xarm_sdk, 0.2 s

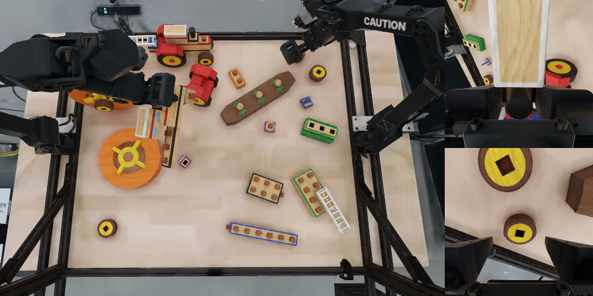R 297 -276 50, 22 12 -97, -49 87 0, 71. L 59 100 242, 9 -63 -77, 27 76 -59, 31. Camera -172 -22 805, 20 0 -98, -1 -100 0
right.set_servo_cartesian([296.8, -276.0, 49.6, -179.8, 14.8, -150.4])
right.set_gripper_position(752)
left.set_servo_cartesian([58.9, 100.3, 241.5, -142.5, 13.8, 170.5])
left.set_gripper_position(333)

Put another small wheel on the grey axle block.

right.set_servo_cartesian([298.4, -274.6, 42.5, -179.9, 14.8, -150.5])
right.set_gripper_position(768)
left.set_servo_cartesian([58.8, 100.2, 241.4, -142.4, 13.7, 170.6])
left.set_gripper_position(0)
